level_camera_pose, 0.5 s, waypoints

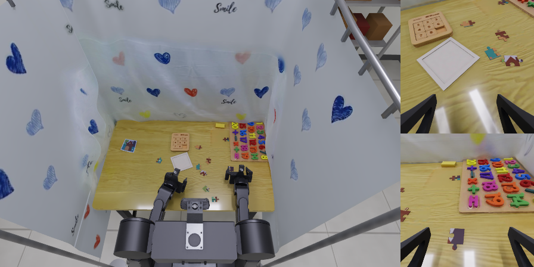R 223 1220 590, 1 36 93, 100 2 -2, 99. L -104 1226 541, 32 56 77, 91 5 -42, 76. Camera 1288, 1 83 56, 100 -1 0
R556805397501536593600502498099 L474806385532556577591505458076

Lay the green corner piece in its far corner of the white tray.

R556804398 L494807379547564560577503437061
